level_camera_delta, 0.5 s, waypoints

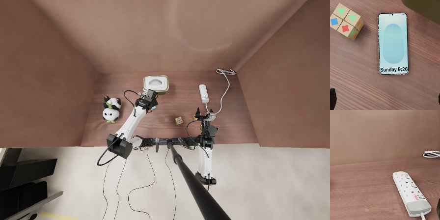R 318 702 224, 9 4 99, 99 9 -10, 96. L -136 721 280, -16 90 39, 90 -3 44, 96. Camera 891, 0 95 30, 100 0 0

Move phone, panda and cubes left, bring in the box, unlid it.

R500500500 L523554516504497509501
